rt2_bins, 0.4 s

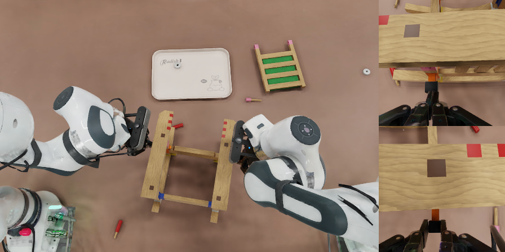R 153 -145 93, 7 24 -97, 98 -20 2, 19. L 203 158 95, -8 -46 -88, -98 18 -1, 0. Camera -82 7 1034, 35 2 -94, -1 -100 -2

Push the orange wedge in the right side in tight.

0 128 128 128 129 128 128 255 128 128 128 128 128 128 255
